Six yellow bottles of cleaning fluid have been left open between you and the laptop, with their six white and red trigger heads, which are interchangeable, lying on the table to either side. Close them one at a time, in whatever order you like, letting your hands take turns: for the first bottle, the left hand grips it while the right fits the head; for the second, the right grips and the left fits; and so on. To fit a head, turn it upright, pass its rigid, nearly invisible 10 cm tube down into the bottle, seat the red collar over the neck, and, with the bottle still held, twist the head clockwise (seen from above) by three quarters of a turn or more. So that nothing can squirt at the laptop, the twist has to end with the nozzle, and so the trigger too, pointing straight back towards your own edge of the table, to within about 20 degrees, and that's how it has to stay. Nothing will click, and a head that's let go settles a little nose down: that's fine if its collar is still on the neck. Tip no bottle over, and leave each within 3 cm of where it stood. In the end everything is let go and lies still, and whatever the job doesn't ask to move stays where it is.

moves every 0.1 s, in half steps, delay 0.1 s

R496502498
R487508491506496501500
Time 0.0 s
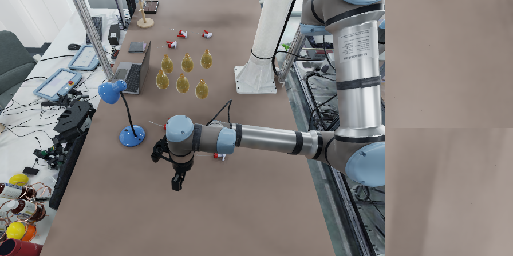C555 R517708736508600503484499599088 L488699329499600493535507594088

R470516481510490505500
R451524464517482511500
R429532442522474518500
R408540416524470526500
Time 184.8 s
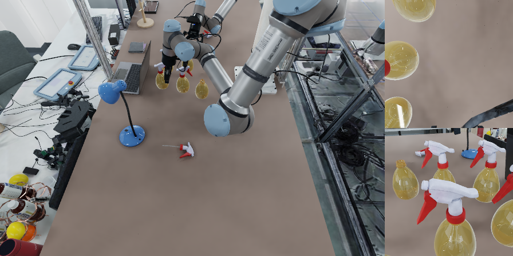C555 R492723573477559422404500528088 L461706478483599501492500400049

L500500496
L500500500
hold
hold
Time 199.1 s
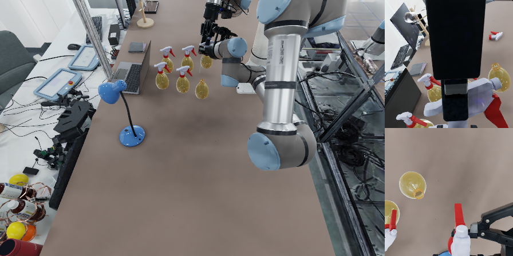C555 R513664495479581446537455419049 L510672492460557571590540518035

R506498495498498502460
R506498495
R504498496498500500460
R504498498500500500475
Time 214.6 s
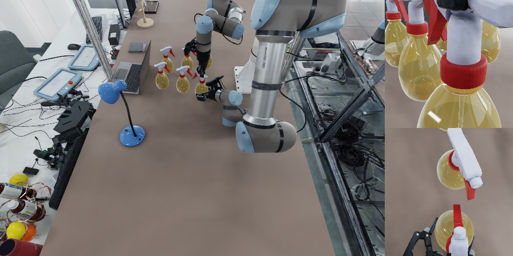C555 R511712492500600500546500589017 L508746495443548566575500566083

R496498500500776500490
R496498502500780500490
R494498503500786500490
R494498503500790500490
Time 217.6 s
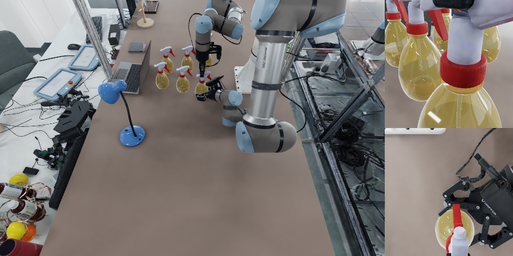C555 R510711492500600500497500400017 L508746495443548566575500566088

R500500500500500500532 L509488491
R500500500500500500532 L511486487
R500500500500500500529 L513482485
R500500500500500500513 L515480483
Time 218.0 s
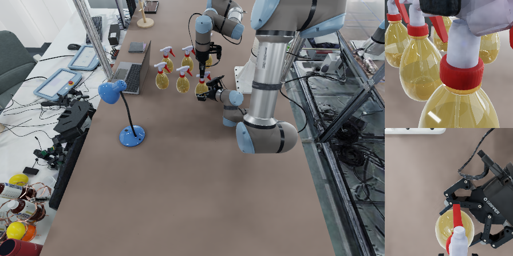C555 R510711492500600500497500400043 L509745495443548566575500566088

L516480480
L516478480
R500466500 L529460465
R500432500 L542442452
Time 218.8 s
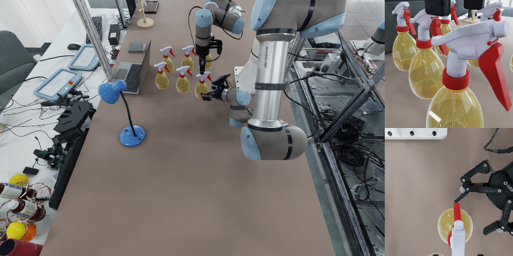C555 R510702492500600501497501400049 L516735486443548566575499566088

R500390498498454500500 L551428441
R500424498498406500500 L534450459
R500454498498362500500 L518472476
R500474498500334500500 L509486487
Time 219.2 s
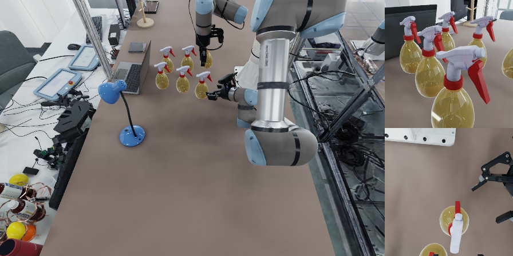C555 R510689493500600500513500401049 L523726478443548566575499566088

R500484498500318500500 L503494494
R500490498500310500500 L502496498
R500492498500304500500
R498494498500298500500
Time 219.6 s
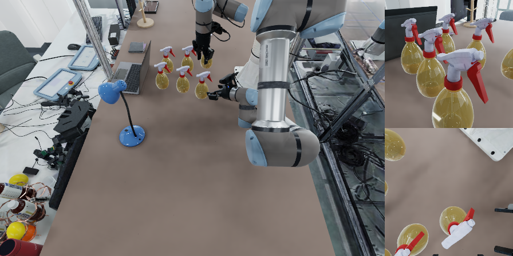C555 R510687493500600501573500431049 L524724477443548566575500566088

R498494498498292500500
R498496498498286500500
R498496498498280500500
R498496498498274500500
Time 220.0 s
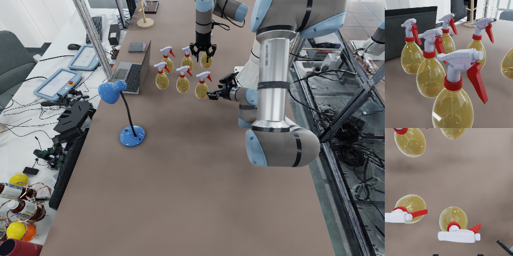C555 R510687493500600501600500495049 L524724477443549566575500566088

R498496498500268500500
R498496498500262500500
R498496498500256500500
R498496498500250500500
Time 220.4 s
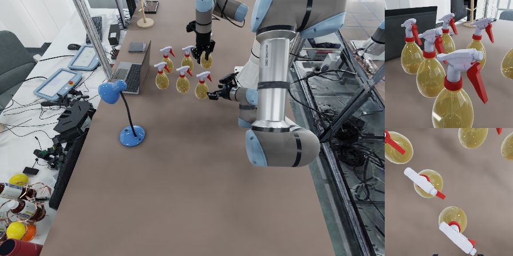C555 R510687493500600500579500562049 L524724477443549566575500566088

R500496498500244500500
R500496496500238500500
R500496496500232500500
R500496496500226500500
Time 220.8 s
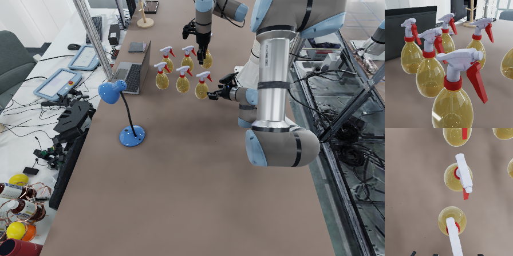C555 R510687493500600500519500598049 L524724477443549566575500566088

R502496496500220500500
R502496496498214500500
R502496496498208500500
R502496496498202500500
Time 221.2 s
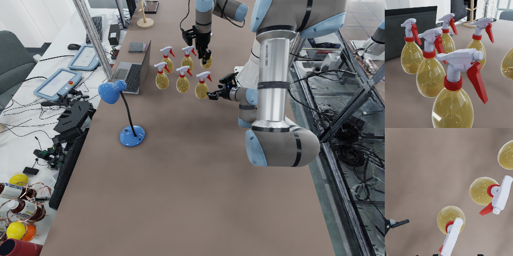C555 R510687493500600501451500587049 L524724477443549566575500566088

R504496496500242500500
R504498496500284500500
R504498498500324500500
R504500498500366500500
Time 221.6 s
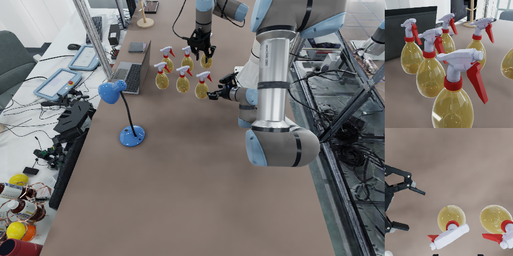C555 R510686492500600500403500525049 L524724477443548566575500566088

R504500498500406500500
R504500498500444500500
R502500498500472500500
R502500500500486500500
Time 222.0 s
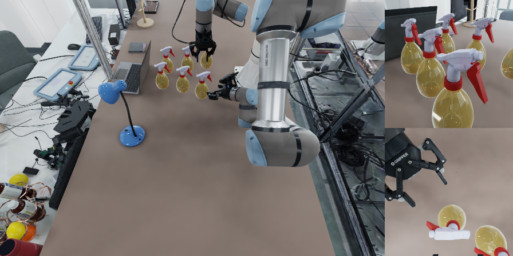C555 R510686492500600500401500489049 L524724477443548566575500566088

R502500500500494500500
hold
hold
hold
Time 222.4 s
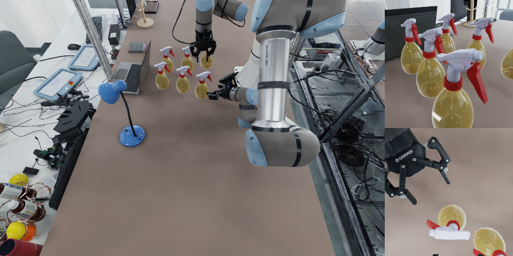C555 R510686492500600500401500484049 L524724477443548566575500566088

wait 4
R499508510500498500500
R495530539500488500500
R491558581500474502500
R488588636500460504500
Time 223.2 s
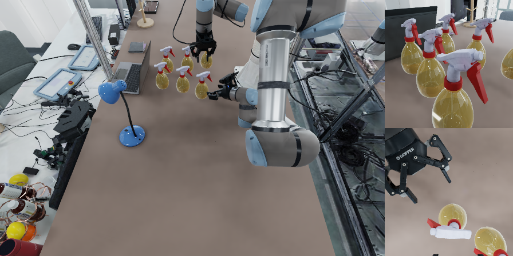C555 R510689495500600500402500482049 L524724477443548566575500566088

R487610690501444506500
R489618738503432508500
R493590697503444506500
R502582721503440508500
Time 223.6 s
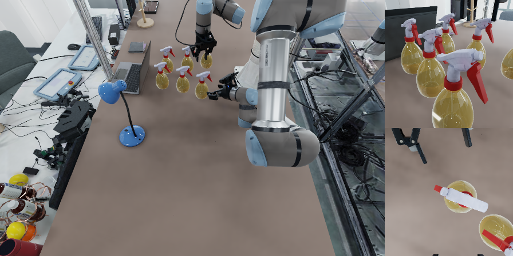C555 R509700514498600501407498463049 L524724477443548566575500566088

R511568740503434508500
R519556763505428508500
R519538711503442506500
R525520709505444506500
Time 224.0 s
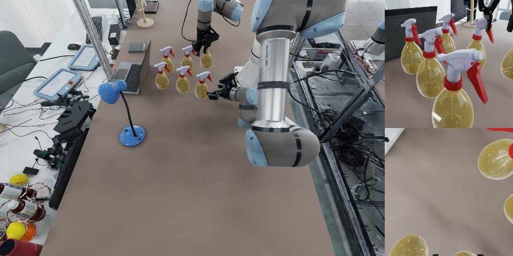C555 R511710542495600501420497440049 L524724477443548566575500566088

R527506690505448506500
R528496674505452506500
R525492640503460506500
R516490595502472504500
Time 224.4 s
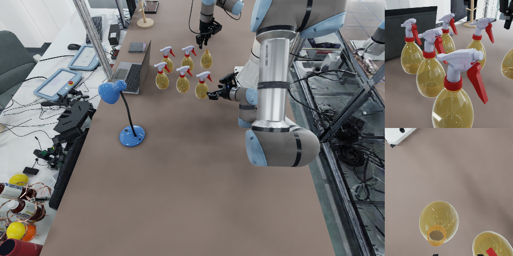C555 R514712565493600502436497423049 L524724477443548566575500566088

R509492555500484502500
R502494528500492502500
R499496512
R496496504
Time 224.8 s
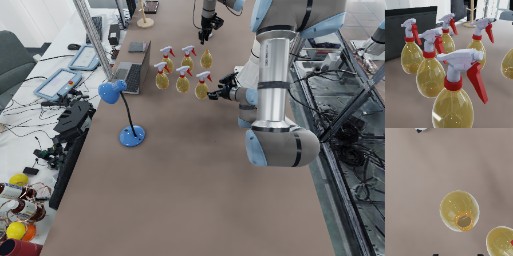C555 R516711574492600502443497418049 L524724477443548566575500566088

R496498502
R496498500
hold
R495504508500498500500
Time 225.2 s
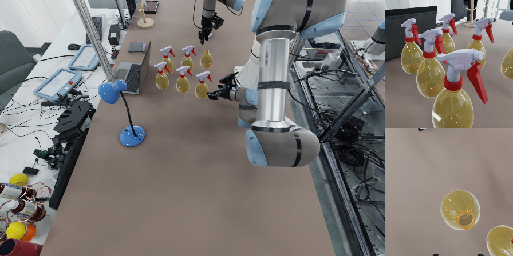C555 R516711575491600502443496418049 L524724477443548566575500566088

R491518537500492500500
R483538582502486500500
R478556634502478502500
R477572691504470502500
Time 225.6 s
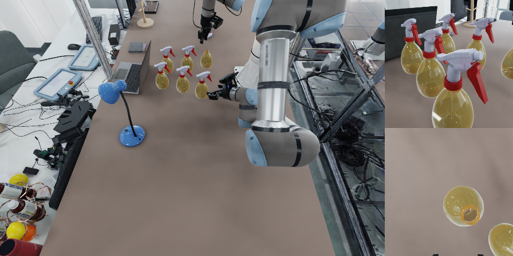C555 R514713579491600501446496416049 L524724477443548566575500566088

R481576739506464501500
R487560698504472502500
R500552721504468502500
R513540740504466502500
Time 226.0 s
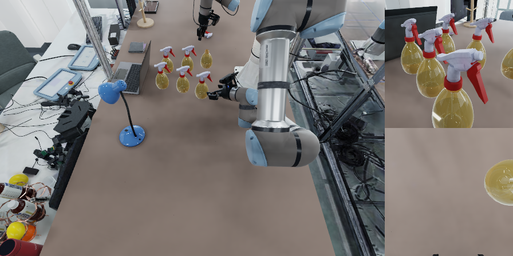C555 R511721603489599502457497410049 L524724477443548566575500566088

R528532765506462503500
R527520712504470502500
R539510711504470502500
R545500695504472502500
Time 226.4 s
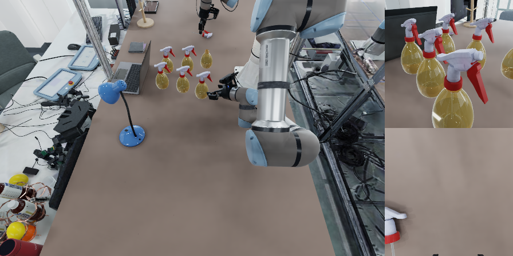C555 R513725631488599502470498404049 L524724477443548566575500566088

R550494678504474502500
R545492643504480502500
R533494597502486500500
R521496558502492500500
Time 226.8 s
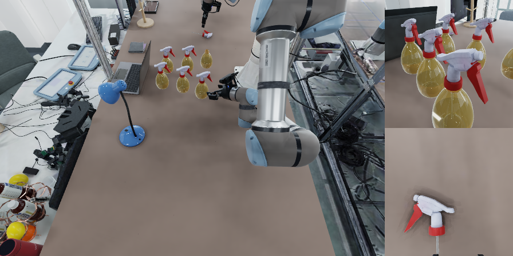C555 R518724652486599502481499402049 L524724477443548566575500566088

R513500531
R507502515
R505502508
R502504504
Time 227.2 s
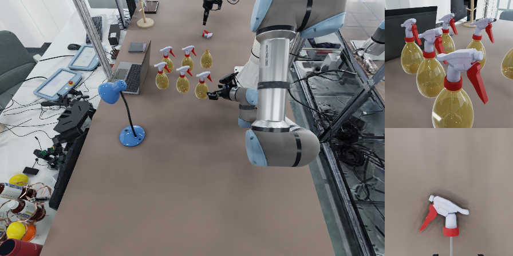C555 R520724657486599502484500401049 L524724477443548566575500566088

R502504504
hold
hold
hold
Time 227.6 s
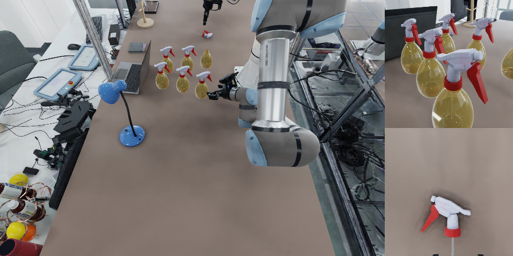C555 R520724658486599502484500401049 L524724477443548566575500566088

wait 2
R496534500
R488608505
R485680507
R487696507
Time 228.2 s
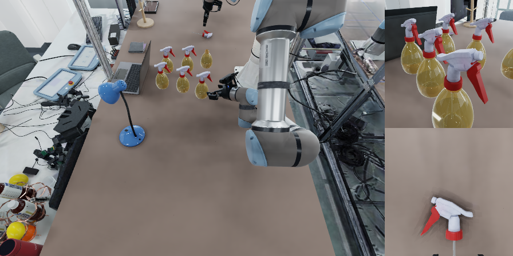C555 R520729659487599503483500401049 L524724477443548566575500566088

R490658505
R496604502
R498556500
R498528498
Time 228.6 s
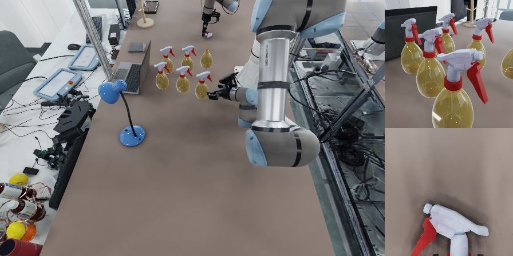C555 R519749660487599503483500401049 L524724477443548566575500566088

R498512498
R498504496
R498502498
R498498498
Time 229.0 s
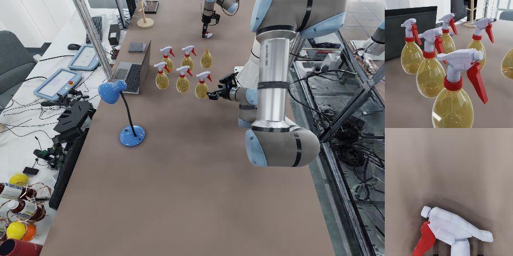C555 R519751660487599502483500401049 L524724477443548566575500566088

hold
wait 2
R500498500502500500467
R500498500502500500467
R500498502502500500467
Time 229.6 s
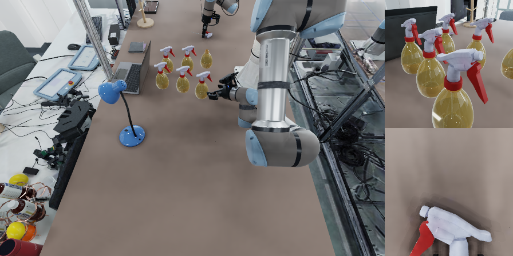C555 R519751659487599502484500401049 L524724477443548566575500566088

hold
R500500500500500500476
R500500500500500500481
R496472478500500500481 L502482500
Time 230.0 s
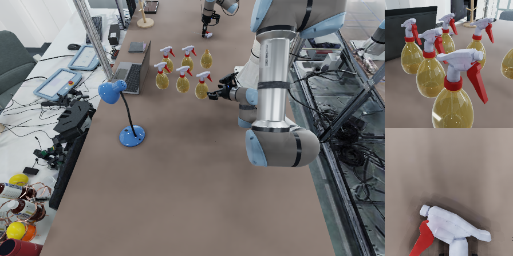C555 R519751659487599503484501401035 L524724477443548566575500566088

R490444457500500500481 L506462501
R486422431488510497490 L503444512497500494500
R482410411473522494490 L498434522495500488500
R481406395463532493490 L493428535492498483500
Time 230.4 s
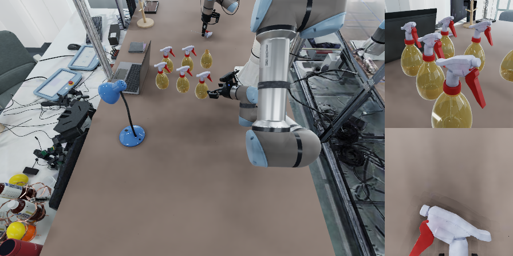C555 R518746655487599502483500402035 L524721478443549566576499566088

R480406387455540492490 L486424543492498479500
R477408382451544490490 L480422550490498477500
R477408378449546490490 L477422556490498477500
R477410378449546488490 L473420561490498477500
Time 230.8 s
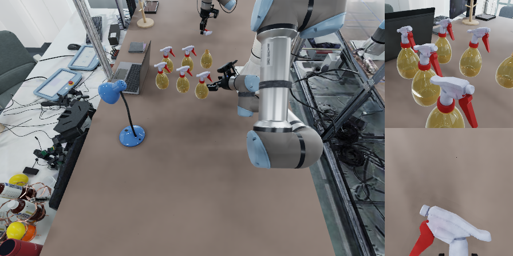C555 R515735642489599487467484407035 L523712483447556564575496566088

R477410376449546488490 L472420567492498477500
R475412376449546488490 L470418571492498475500
R475412376449546488490 L468418573492498475500
R475412376449546488490 L469418575490498475461
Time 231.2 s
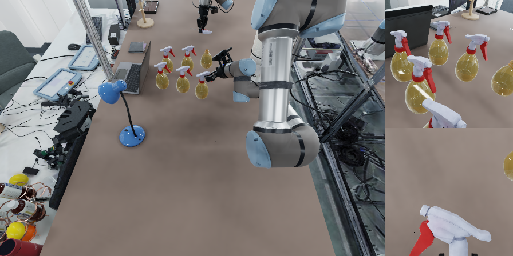C555 R512724627489594468449467420035 L520703491453563561574491567088

R475414376449546488490 L467418575490498475461
R475414376449546488490 L467418577490498475461
R475416376449546488490 L465418577492498475490
R475416376449546488490 L465418579492496475475
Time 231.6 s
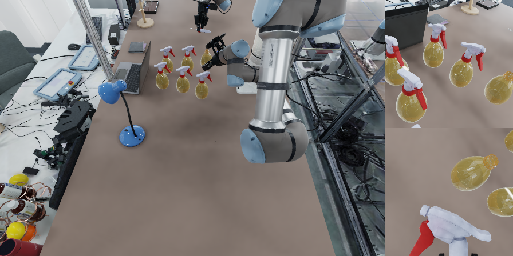C555 R509714612485586451434455440035 L516694500460571558572486567066

R477418374449546488490 L463418582492496477491
R477418374447546489490 L463418584492496477500
R477418374447546489490 L463416584490498477500
R477418374447546489490 L461416586490498475500
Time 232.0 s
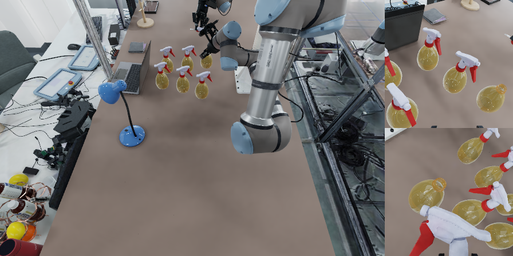C555 R506704597477575438422448465035 L512685510467577555570481569049

R477418374447546489490 L461418586490498475500
R477416374447546489490 L459420586490498475500
R477416372447546489490 L460418588490498475500
R475416374449546488490 L460418588492498475500
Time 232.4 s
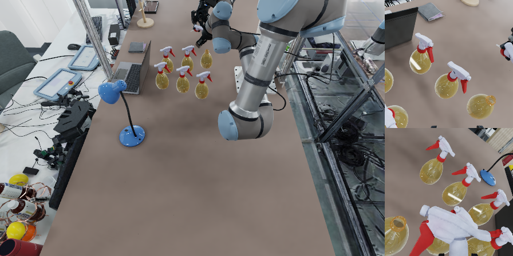C555 R502693580466560428415447496035 L507674522476583551567476570049

R475416374449546488490 L460418588492498475500
R475416374449546488490 L460418590492498477500
R475416374447546489490 L460418590490498477500
R477416376447546489490 L458416592490498477500
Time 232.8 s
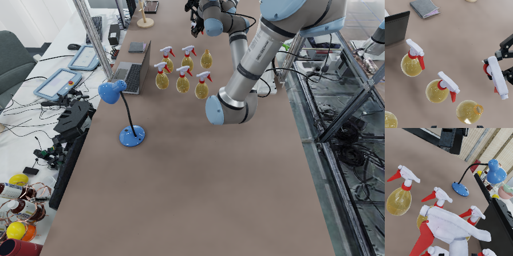C555 R499684567455548424415452520035 L503666531483586548564473572049

R477418376447546489490 L458416592490498475500
R483432403459536492490 L468436569492498481500
R490446429473524494490 L478454548495498486500
R496460456486514497490 L486472527497498494500
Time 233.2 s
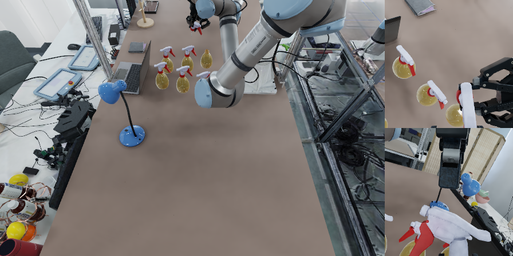C555 R496674553443534425419462545035 L499658541492589544561469573049

R502470472492506499490 L491484513
R502476482 L495490507
R503478486 L496494502
R503482488 L496496500
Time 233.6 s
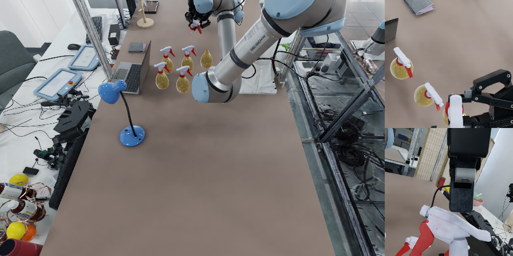C555 R495670549440531426421464550035 L498655544493590543560469574049

R503484490
R503486492
R503486492
R503488492
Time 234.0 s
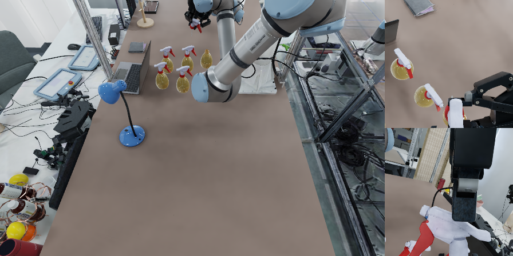C555 R495668547440531426421465550035 L497655544493590543560469574049

R503488494
R503490494
R501492494
R502492496
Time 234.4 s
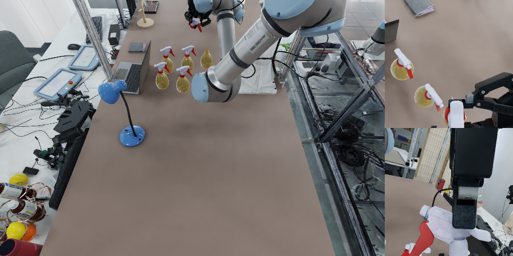C555 R496666547440531426421465550035 L497655544493590544560469574049

R502494496
R502494496
R502494496
R502492496
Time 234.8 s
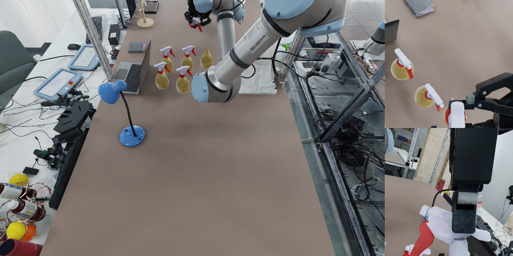C555 R496666546440531426421465550035 L497655544493590543560469574049

R502492496
R501492494
R501492494
R502492496
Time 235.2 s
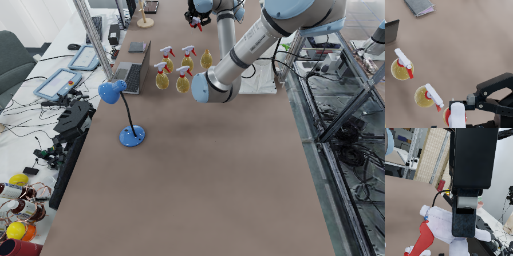C555 R496665546440531426421465550035 L497655544493590544560469574049

R502494496
R502494498
R502496498
hold
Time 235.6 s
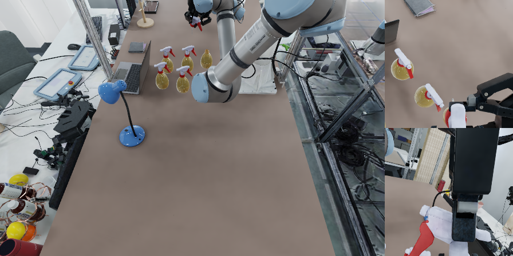C555 R496664545440531426421465550035 L497655544493590544560469574049

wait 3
L502498502498500498500
L502496502496498498500
L502494502496500500460
L500494502496500500460
L500496502498500500460
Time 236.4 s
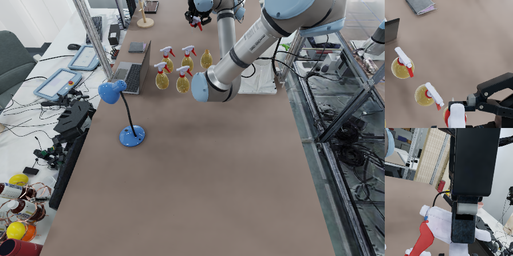C555 R496664545440531426421465550035 L498654544493590542559470575049

hold
L500498502500500500464
L500498502500500500480
R500498500500500500517 L500498502500500500483
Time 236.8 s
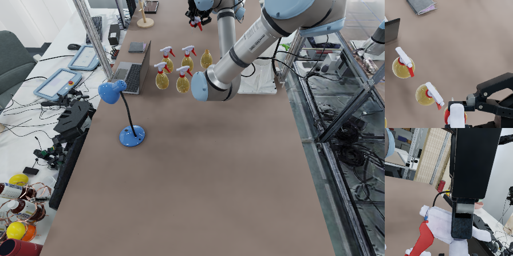C555 R496664545440531426421465550035 L498654544493591542559470575017

R500498500500500500517 L500498502500500500483
R500498500500500500517 L500498502500500500483
R500498500500500500517
R500498500500500500517
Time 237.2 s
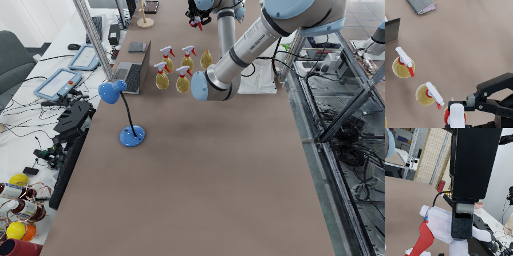C555 R496663545440531426421465550043 L498654544493591542559470575017

L500498500
R520478526 L501478490
R541456553 L502458480
R561438577502500500536 L503436470
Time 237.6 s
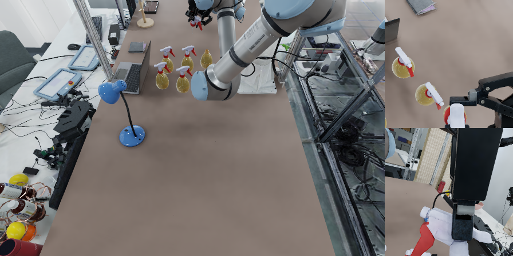C555 R497662546440530426421465550053 L498653544493591541559470575017

R575424594502500500535 L503420464
R561438575502500500535 L503436470
R543456554500500500535 L502454478
R525476530500500500526 L501472486
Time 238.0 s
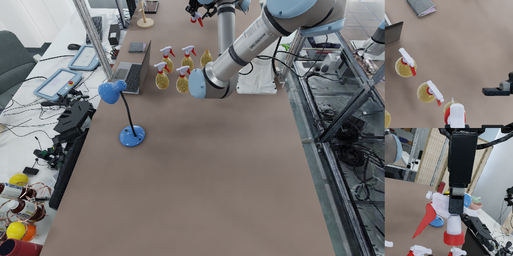C555 R504654555440531426421465550069 L499646540493591541559470575017

R511490515500500500512 L499484492
R507496507 L498490496
R502498504 L498494498
hold
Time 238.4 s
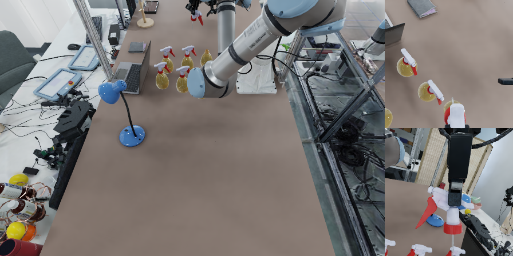C555 R507652558440531426421465550088 L499643539493591542559470575017

hold
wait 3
R500524500500504496500
R506588499497512484500
R520678504493522470500
